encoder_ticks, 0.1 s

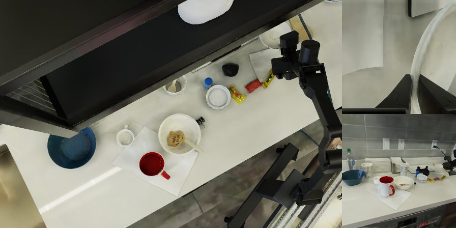R joints -45 115 88 -16 -8 -103, 406 -376 78, 61 -42 -67, 61 -30 73, 4. Camera 466 217 1358, 8 -11 -99, -78 -62 0
1536,3357,3051,1868,1961,876,4

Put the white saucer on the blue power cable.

1537,3397,3106,1816,1982,875,0
